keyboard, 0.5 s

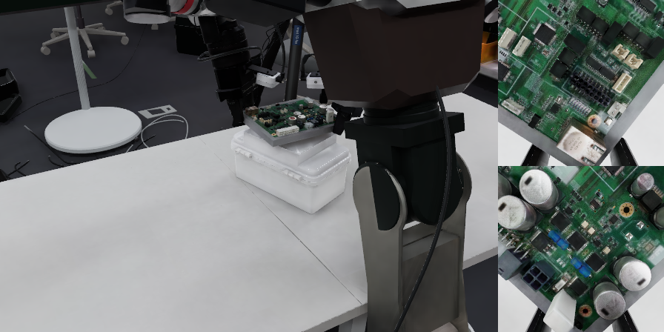R 207 521 1050, -24 97 5, 30 3 95, 49. L -13 518 1098, 23 97 -13, -41 -3 -91, 48. Camera 691, 0 52 86, 100 0 0

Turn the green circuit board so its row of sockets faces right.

R> a1 f2 w38 q21 x6 L> a3 s38 q22 j1 x7
